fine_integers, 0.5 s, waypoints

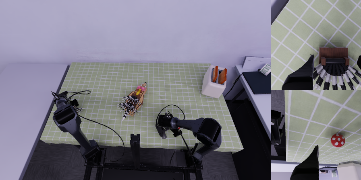R 181 -218 53, 21 -51 -83, 93 38 0, 90. L 309 540 45, 27 19 -94, 57 -82 0, 85. Camera -195 18 1016, 57 4 -82, 3 -100 -2
18134,-21793,5326,14628,21708,-4414,9049,30940,53998,4521,-28631,-9042,-4875,8455

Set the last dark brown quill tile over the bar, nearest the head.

18115,-21793,5351,14644,21704,-4416,9076,31958,54678,1419,-28637,-8993,-4916,8534
